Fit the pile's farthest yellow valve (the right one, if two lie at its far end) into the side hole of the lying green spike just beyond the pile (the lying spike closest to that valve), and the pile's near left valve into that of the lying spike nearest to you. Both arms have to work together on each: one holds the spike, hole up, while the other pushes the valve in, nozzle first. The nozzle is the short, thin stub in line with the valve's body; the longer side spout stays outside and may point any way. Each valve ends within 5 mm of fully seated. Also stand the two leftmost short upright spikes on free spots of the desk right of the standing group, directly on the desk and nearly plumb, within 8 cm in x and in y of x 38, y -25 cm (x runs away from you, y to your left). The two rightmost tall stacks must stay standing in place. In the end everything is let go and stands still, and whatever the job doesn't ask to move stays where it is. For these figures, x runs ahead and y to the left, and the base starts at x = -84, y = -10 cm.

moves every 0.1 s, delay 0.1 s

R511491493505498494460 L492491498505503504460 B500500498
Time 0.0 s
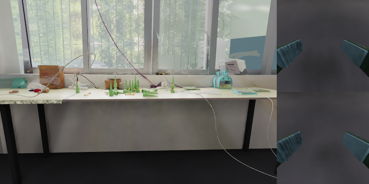C509 R600698396500566575600502498086e605665258 L400710387500565576600499501086e395667248 E500510

R520483487511497488460 L480483495510506509460
R525480481513497486465 L476479493511507511465
R527480478512497487483 L475476492512507512484
R529476476512497487492 L474473491512508513493
R530474475512497486500 L474472489512508514500
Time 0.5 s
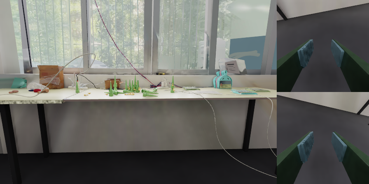C509 R613685387509547588597477503037e616664241 L392697386502547588598517489038e384665238 E500510

R531471473512497486500 L475469488513509514500
R531469473512497486500 L476468487512509514500
R531467473512496486500 L475466486512509514500
R531467472512495486500 L476465486512509513500
R530464473511495485500 L478463486511510513500
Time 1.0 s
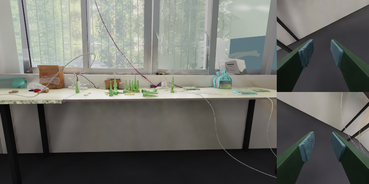C509 R627666373510522597587451502036e632655220 L380678380508525597589542482037e368658226 E500510

R529463475510494485500 L480461487511510514500
R527462477510493485500 L482460487511510514500
R526461478510493485500 L484461486511511514500
R523461481509491485500 L486460487511511514500
R521461484507490485500 L488459488510511514500
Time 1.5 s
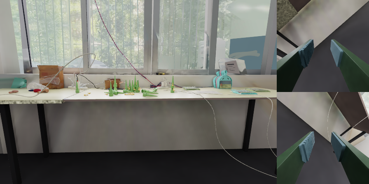C509 R639645361499502600569427502036e652636207 L371657373523507597573565478037e351647219 E500510

R518461488506489486500 L491458490509512514500
R516462491506488486500 L493458491509513514500
R512462495505487487500 L496459491509514513500
R509462499504486488500 L499459492508514513500
R505462504504485489500 L502459494507514513500
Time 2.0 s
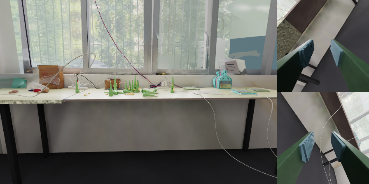C509 R645624357475494597547412507036e673609207 L369634368545498589551583477037e333631220 E500510

R503463507503484489500 L504460496506515513500
R499463509502484490500 L507461498506515512500
R497464511501484490500 L510461499505516512500
R495464513499484490500 L513462500504516512500
R493463514499483490500 L515462501503516512500
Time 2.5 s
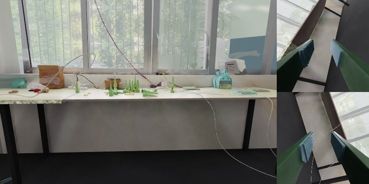C509 R643605362447500585526405517036e686579221 L373612366568500573526593475037e318611230 E500510

R489463515498483490500 L517463502502517512500
R488462515498484490500 L519463502502517512500
R485461515498484489500 L521462501502516512500
R485462516497484489500 L521463500501516512500
R481462515497484490500 L522463498500516513500
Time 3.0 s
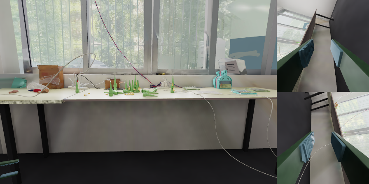C509 R636588368426514566504403525036e687551241 L381595366584512552502596474037e309589245 E500510

R478464515496485490500 L523463498500515514500
R475464515497485489500 L524464497499514515500
R474462515497484489500 L525464496499514516500
R471463514497484489500 L526464494499514516500
R468464513498484489500 L526464493499513516500
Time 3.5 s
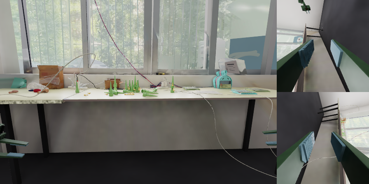C509 R622568376415536539473408528036e675526266 L395574363589537526469592476037e311554263 E500510

R466464512498485489500 L528465493499513516500
R466464511498485488500 L529465493499513516500
R464464509499485488500 L531466492499512517500
R462464509499485488500 L532466491499511518500
R461464507500486487500 L533465490500511518500
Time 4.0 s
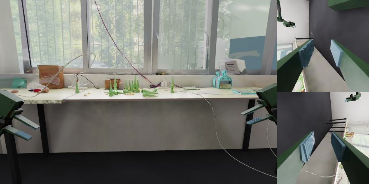C509 R604550381418556513447418519036e654510288 L409555358578562506439578484037e327521275 E500510

R461465504501486487500 L533465490500511518500
R461463501502486487500 L534465489501510518500
R460464500503487486500 L534466489502509519500
R460463498505488486500 L535465489503508519500
R461462496506489486500 L535465489504507519500
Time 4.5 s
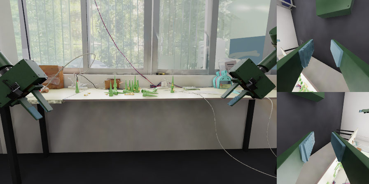C509 R585534382432574498426432503036e628501303 L424538353558582496418557496037e350497281 E500510

R463460495508492487500 L534464488505505520500
R464459493510493488500 L533462488506504520500
R480475495506496494500 L520479493504503512500
R493493498 L507496499501501504500
R502499500 L500502502
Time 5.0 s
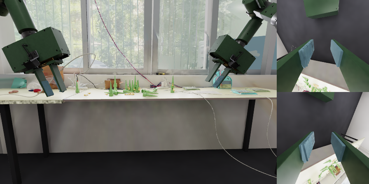C509 R570518380448585500416448486036e602497308 L438521347534594499406534506037e376482279 E500510

R502498500e498502502 L501502501
R502498500 L501502501
R502498500
hold
hold
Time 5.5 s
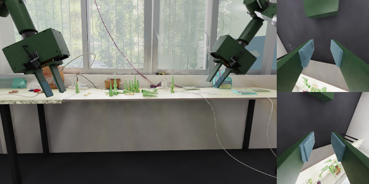C509 R570517380447585501416448486036e602497308 L438522347533594499406533506037e376482280 E500510

hold
hold
hold
hold
R500477500 L500477500
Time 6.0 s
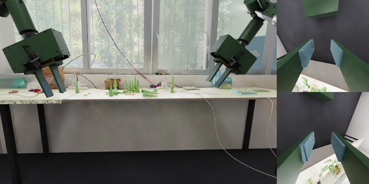C509 R570517380447585501416448486036e601496309 L438522347533594499406533506037e377480280 E500510

R500455498503502501500 L500454500
R496469500499499499500 L500467501
R499468499500500499500e512484511 L501467500
R501475502498499499500e515485511 L500475500
R500467500500500500500e522479506 L499466500
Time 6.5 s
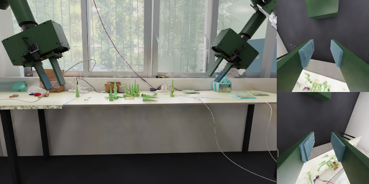C509 R571503378446584504416447485036e598494313 L439508347533594499406533506037e381474280 E500510

R501475502497499499500e521480507 L500475500
R501467500501501500500e524475501 L500467500
R501476502499500499500e521476502 L500475500
R501487502497499498500e512477503 L501489500
R500474500500500500500e512473499 L500475500
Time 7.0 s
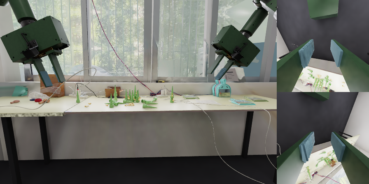C509 R572505376447585502416448487036e602495311 L440510346533594498406533508037e382474280 E500510

R503476502499500499500 L499475500
R501467499501501500500 L501466499
R500474501498499500500 L500474499
R500467499501501501500 L500466500
R500475501500500500500 L500475500
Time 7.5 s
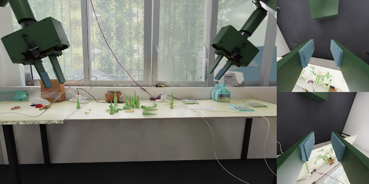C509 R572502378446584503416447488036e604494313 L439506346533594499406533506037e381473279 E500510

R501487502497498498500 L501490500
R500475500500500500500 L500475500
R500475501499499500500 L499474500
R500467499501501500500 L501467500
R500475501498499499500 L500475500
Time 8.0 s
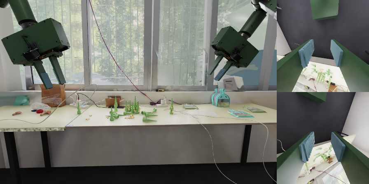C509 R570505375447585503416447488036e602497310 L437509343533594498406533506037e379476276 E500510

R500487501 L500490500
R501497502 L500498499
Re501501498 L499497500e501503501
Re501504497 L500499500e503507502
Re501503496 Le504507501
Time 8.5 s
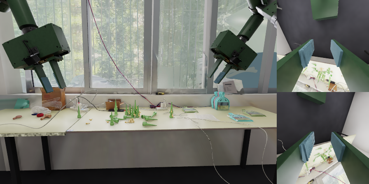C509 R572508376447585501416448487036e604498312 L439513345533594499406533507037e379476278 E500510

Re500503496 Le504506500
Re500503496 Le504506500
Re500503496 Le504506501
Re500503496 Le504506501
Re500503496 Le505506500
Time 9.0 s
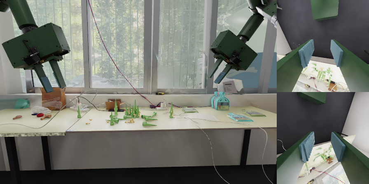C509 R572508376447585501416448487036e604498312 L439513344533594499406533507037e379476278 E500510

Re500503496 Le505506500
B505501500
B510503500
B514504500
B517505500
B518506500
B519506500
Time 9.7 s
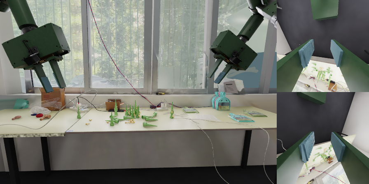C509 R572509379447585501416448487036e604499315 L439514348533594499406533507037e379477281 E500510

B519506500
B519506500
B519506500
B518506500
B518506500
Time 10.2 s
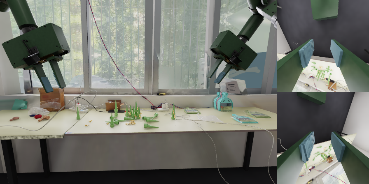C510 R575512382447585501416448488036e607503318 L442517352533594498406533508037e381480285 E500510

B518506500
B519506500
B519507500
B519507500
B519507500
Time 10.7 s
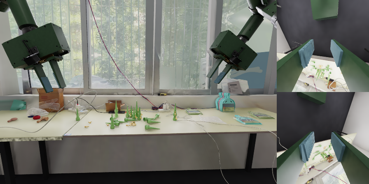C509 R572508381447585500416448487036e604498317 L439513349533594499406533507037e379476282 E500510

B518506500
B518506500
B518506500
B518506500
B519506500
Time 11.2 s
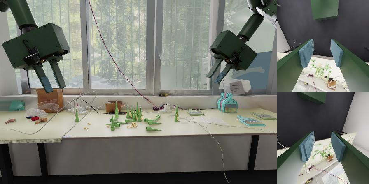C509 R569509379447585502415448489036e600499315 L436514351533594498406533509037e374477286 E500510

B519506500
B519506500
B519506500
B519506501
B518507500
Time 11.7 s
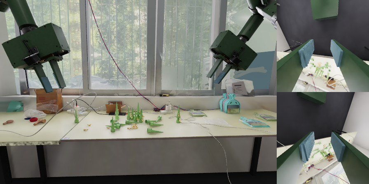C509 R574508379447585500416448486036e607498315 L442512346533594499406533506037e382476279 E500510

B518507500
B518507500
B519506500
B519506500
B519506500
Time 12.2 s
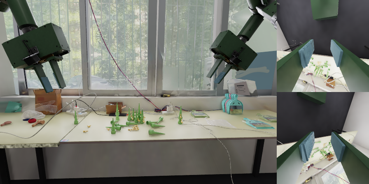C509 R573513380447585500416448486036e605503316 L440518346533594499406533506037e381481279 E500510

B519506501
B518506500
B518506500
B518506500
B519506500
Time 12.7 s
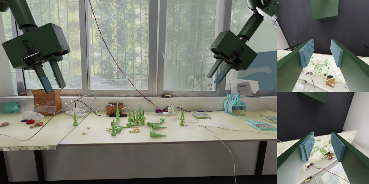C509 R573507379447585500416448486036e606497316 L441511346533594499406533506037e382474278 E500510

B519506500
B519506500
B519507500
B518507500
B518507500
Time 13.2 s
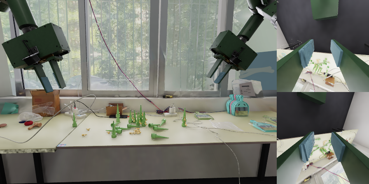C509 R574512380447585500416448487036e607502316 L441516347533594499406533506037e382480280 E500510

B518506501
B519506500
B519506500
B519506500
B519506500
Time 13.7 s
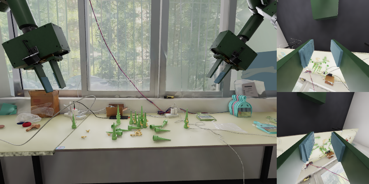C509 R573514382447585500416448487036e605504318 L440519349533594499406533507037e380482282 E500510

B518506500
B518506500
B518506500
B519506500
B519506500
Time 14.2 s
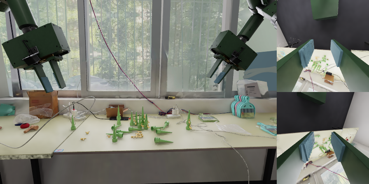C509 R572510380447585500416448487036e604501316 L439515349533594499406533507037e379478282 E500510

B519507500
B519507501
B518507500
B518506500
B518506500
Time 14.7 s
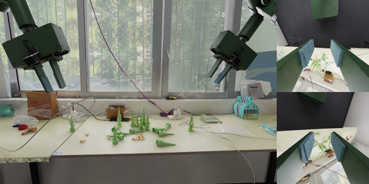C510 R573510380447585500416448486036e605500316 L440515347533594499406533506037e381478280 E500510

B519506500
B519506500
B519506500
B519506500
B518506500
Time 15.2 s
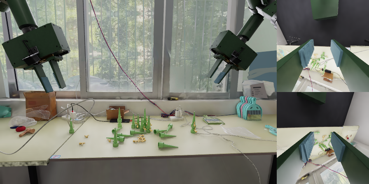C510 R576512380447585500416448486036e608502316 L443516347533594499406533506037e383479280 E500510

B518506500
B518506500
B519507500
B519507500
B519507501
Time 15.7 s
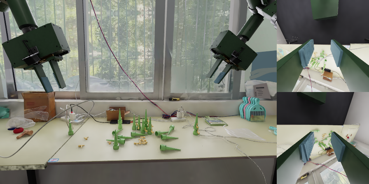C509 R575508378447585500416448486036e608498314 L442512345533594499406533506037e383476277 E500510

B519506501
B518506500
B518506500
B518506500
B519506500
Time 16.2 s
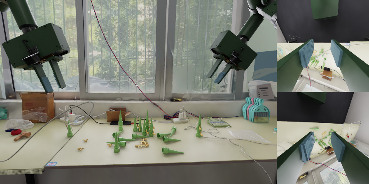C510 R571513379447585501416448487036e603503315 L438518348533594499406533507037e378481281 E500510

B519506500
B519506500
B519506500
B518506500
B518507500
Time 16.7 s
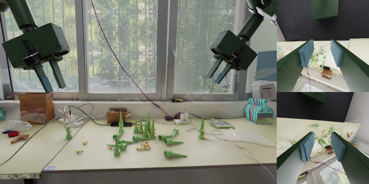C509 R571508378447585500416448486036e603499314 L438513345533594499406533506037e379476277 E500510

B518507501
B519507500
B519506500
B519506500
B519506500
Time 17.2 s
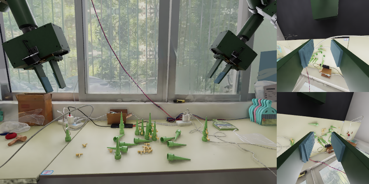C509 R572510380447585500416448487036e604500316 L439514348533594499406533506037e379478280 E500510

B518506501
B518506501
B518506500
B519506500
B519506500
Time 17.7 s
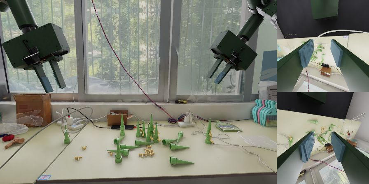C510 R572512378447585500416448487036e604502314 L439517346533594499406533507037e379480279 E500510

B519506500
B519507500
B518507500
B518507501
B519506500
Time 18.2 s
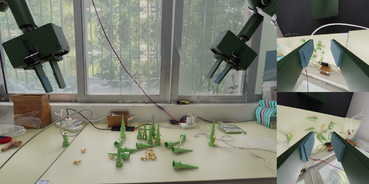C510 R576508379447585500416448486036e609499315 L443513346533594499406533506037e384476279 E500510

B519506500
B519506500
B519506500
B518506500
B518506500
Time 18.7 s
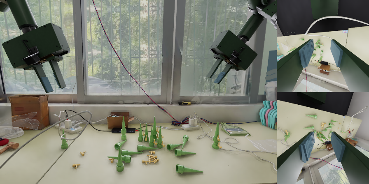C509 R571513377447585500416448486035e604503314 L438518343533594499406533505037e379481276 E500510

B518506500
B519506500
B519506500
B519506501
B519507501
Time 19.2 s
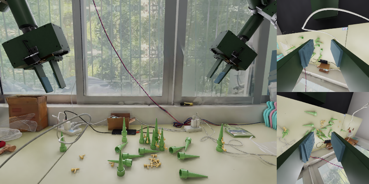C509 R576508377447585501416448487035e608498313 L443513346533594499406533507037e383476279 E500510

B518507500
B518507500
B518506500
B519506500
B519506500
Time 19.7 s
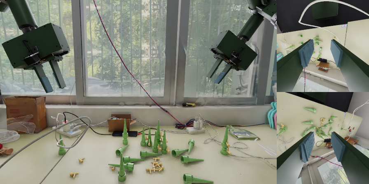C509 R573510379447585501416448488035e604500314 L439515348533594498406533508037e379478282 E500510

B519506500
B519506501
B518506500
B518506500
B518506500
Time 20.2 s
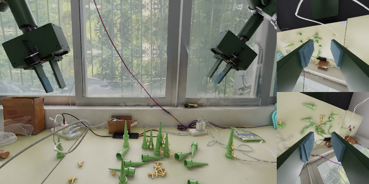C510 R574511380447585499416448485035e608501316 L442516345533594499406533505037e383479277 E500510

B519506500
B519507500
B519507501
B519507501
B519506500
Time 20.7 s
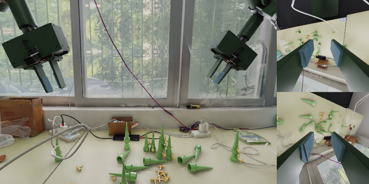C509 R571509379447585500416448486035e604499315 L438514346533594499406533506037e379477279 E500510

B518506500
B518506500
B518506500
B519506500
B519506500
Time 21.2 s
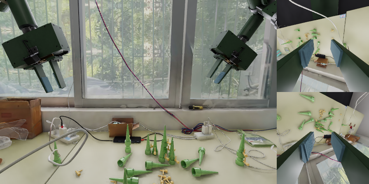C509 R568509375447585500416448487035e601499311 L435513343533594499406533507037e375476277 E500510

B519506500
B519506500
B518506501
B518506500
B518507500
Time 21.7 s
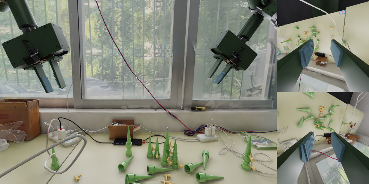C509 R576509382447585500416448486035e608499318 L443514349533594499406533506037e383477282 E500510

B519507501
B514505500
B509504500
B505502500
hold
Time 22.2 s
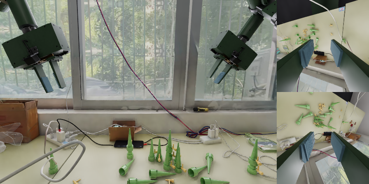C509 R572510380447585500416448486035e605500316 L440515346533594499406533506037e380478279 E500511

hold
hold
hold
E500623
E500623
E500581
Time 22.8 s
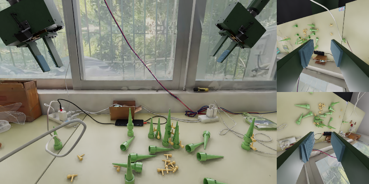C518 R571510374447585500416448487035e604500310 L438515341533594499406533506037e379478274 E500521

E500524
hold
hold
R500500501e500499500
R500500503499503501500e499498499
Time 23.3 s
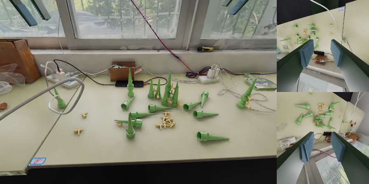C534 R569505375447585500416448486035e602495311 L436510341533594499406533506037e377473274 E500534

R501500506498506503500e498497498
R501502509497507504500e498496497
R499504511496509504500e495494495
R497507512495511505500e494493494
R496512512494511504500e493493493
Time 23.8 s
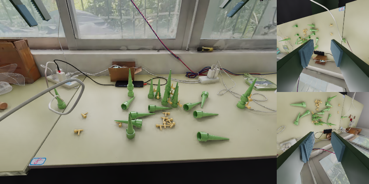C534 R569508380442581503419442502035e600493309 L436510341533594499406533506037e377473274 E500534

R493518511492511503500e493492492
R489525509491511502500e492491491
R483531504490510500500e493488487
R474534497490506498500e493488488
R469539491490504496500e491489489
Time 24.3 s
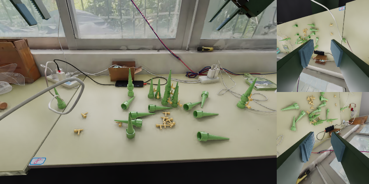C534 R562522383441581500422443527035e596489305 L436510341533594499406533506037e377473274 E500534

R465543485491502493500e489489488
R460544478492499490500e488489488
R456543472495496488500e488490488
R454542467498492487500e487489487
R454539462501489486500e486490487
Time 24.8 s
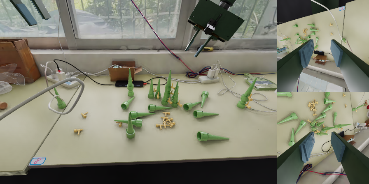C534 R541545371458590488412463530035e590484298 L436510341533594499406533506037e377473274 E500534

R454536460504487486500e486490487
R454531459507485487500e486491486
R455527458510483487500e486491487
R456522459512481489500e487492487
R456517460513480491500e487492487
